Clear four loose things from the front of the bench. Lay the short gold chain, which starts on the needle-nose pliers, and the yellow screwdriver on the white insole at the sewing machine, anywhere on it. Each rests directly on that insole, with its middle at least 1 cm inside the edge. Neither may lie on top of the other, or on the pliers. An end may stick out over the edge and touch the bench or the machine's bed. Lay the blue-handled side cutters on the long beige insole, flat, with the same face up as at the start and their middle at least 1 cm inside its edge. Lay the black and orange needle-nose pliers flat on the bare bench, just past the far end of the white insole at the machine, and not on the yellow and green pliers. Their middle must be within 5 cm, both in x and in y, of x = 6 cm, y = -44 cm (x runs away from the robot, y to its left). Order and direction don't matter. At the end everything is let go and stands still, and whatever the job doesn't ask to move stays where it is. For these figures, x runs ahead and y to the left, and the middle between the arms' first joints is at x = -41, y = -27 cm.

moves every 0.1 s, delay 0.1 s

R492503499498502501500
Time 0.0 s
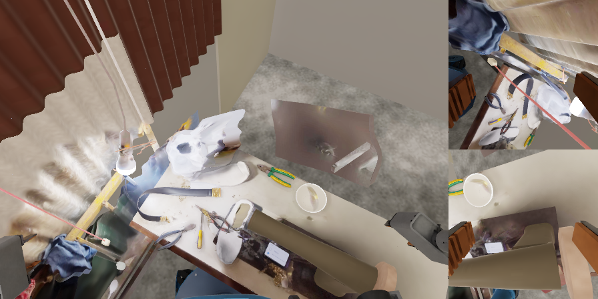C563 R614710294498595530573521435068 L369710287502583555492445583068

R484505499496505501500 L500502499
R470509498494508500500 L500502499
R459513496492511501500
R453515494492513501463
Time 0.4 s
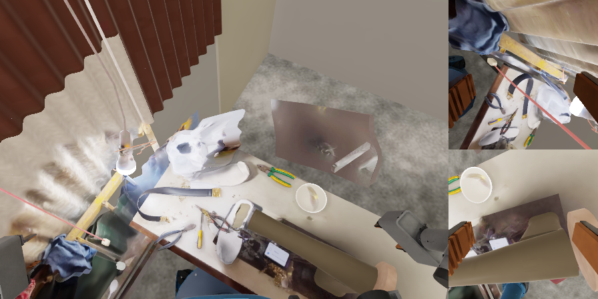C563 R605713292499597523564518426068 L369710287502583555492445583068

R448516493493514500463
R447517492494514500487
R447517492494515500500
R448518492495516499500
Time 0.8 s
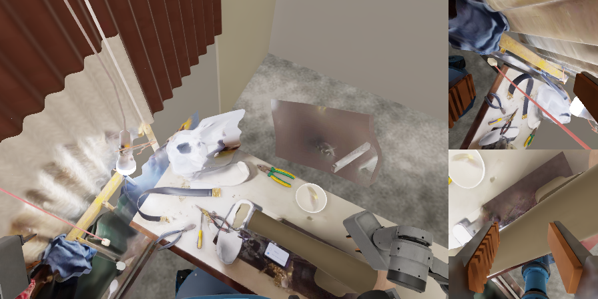C563 R583719289501599513544511411033 L369710287502583555492445583068

R447520492495517499500
R447522493496518499500
R448523494497520498500
R450524496498521498500
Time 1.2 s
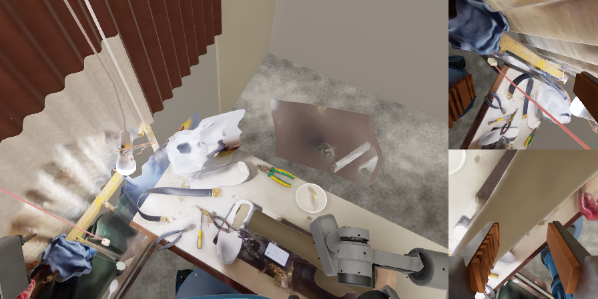C563 R561727285505600505515505401032 L369710287502583555492445583068

R451526498498521498500
R453528500499522498500
R454529501499523498500
R454531502499523498500
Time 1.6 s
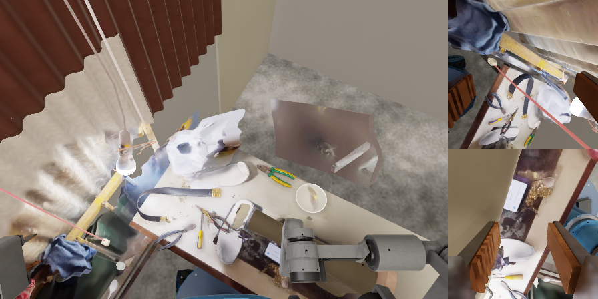C563 R540738285508600501478503402032 L369710287502583555492445583068

R454533501500523498500
R453534501500524500500
R454534501500524501500
R452535501500524502500
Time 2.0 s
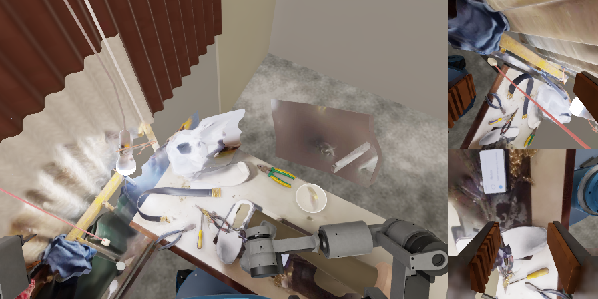C563 R520751287508600498442503419032 L369710287502583555492445583068

R452535501500523503500
R453534503500524505500
R452535504501525506500
R453534508500525507500
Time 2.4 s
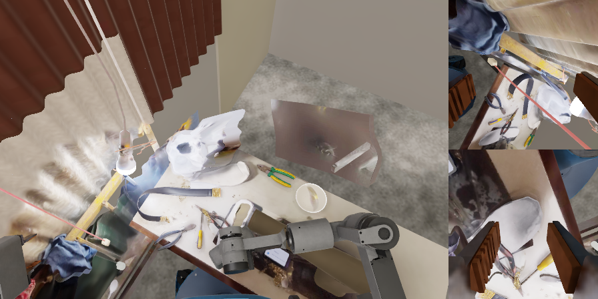C563 R500766289501600497415500448032 L369710287502583555492445583068

R453534510500525509500
R458533514500525510500
R462531517500523510500
R470526518501519509500
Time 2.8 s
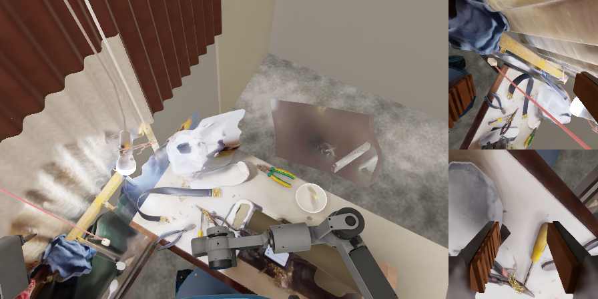C563 R481780296487599500402487486032 L369710287502583555492445583068

R477523517501515508500
R485517513501510506500
R490511508501507504500
R494505503500503502500
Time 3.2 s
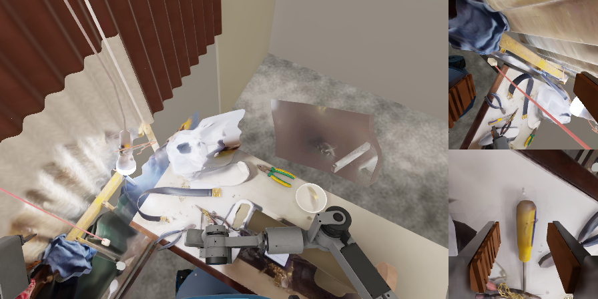C563 R473789303478597505403478506032 L369710287502583555492445583068

R497502499
R498500497
R498499497
R498500498
R498500498
R499499499
R499500499
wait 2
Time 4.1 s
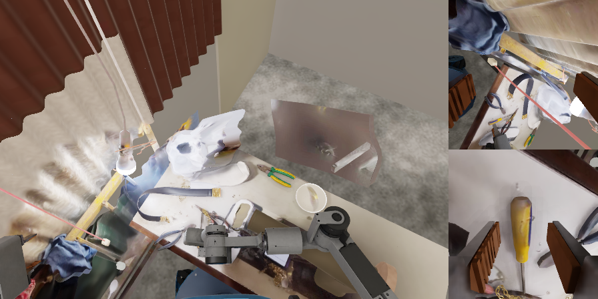C563 R472789303477597506403477508032 L369710287502583555492445583068

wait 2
R498503499
R497507498
R498506499
R498506499
R498507499
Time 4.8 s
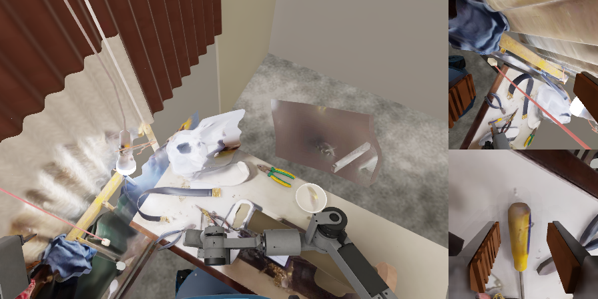C563 R472792303477597506403477508032 L369710287502583555492445583068

R499507499
R499507500
R499506500
R500505500
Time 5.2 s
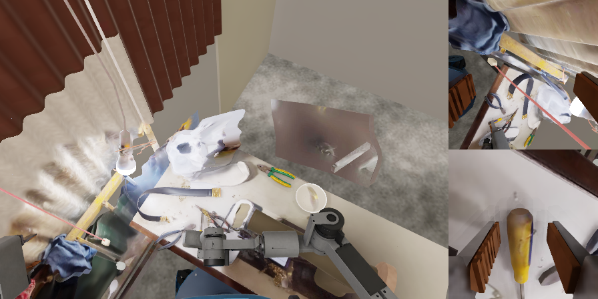C563 R471795302477597506403477508032 L369710287502583555492445583068

R500502500
hold
hold
hold
R500502500500500500489
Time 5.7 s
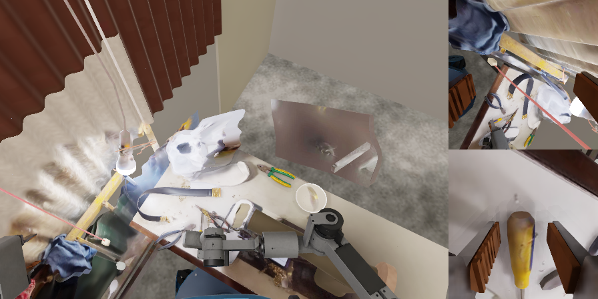C563 R471796302477597505403477508032 L369710287502583555492445583068

R500502500500500500489
R500501500500500500475
R500501500500500500477
R500500500500500500483
